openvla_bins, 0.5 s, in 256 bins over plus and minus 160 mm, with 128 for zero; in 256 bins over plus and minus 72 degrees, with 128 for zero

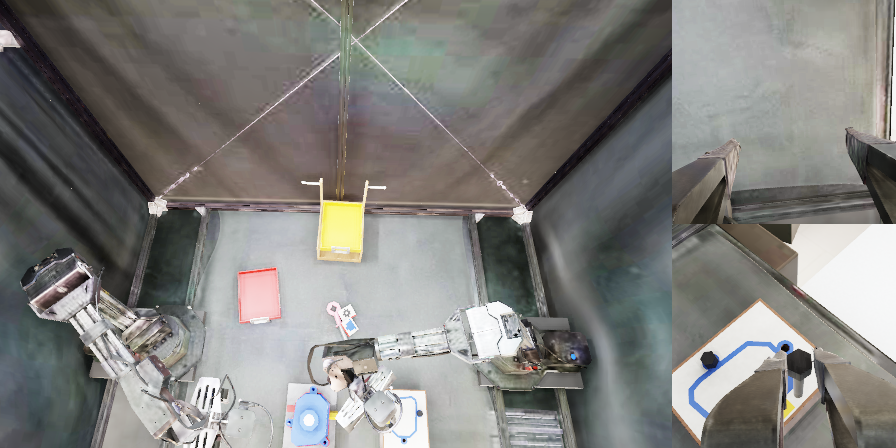R 118 438 852, 60 76 24, -69 65 -32, 12. L -242 417 837, 18 44 88, -5 90 -44, 57. Camera 1135, 1 -44 -90

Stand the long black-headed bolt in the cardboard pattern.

146 152 139 127 125 117 0 128 128 128 128 128 128 202
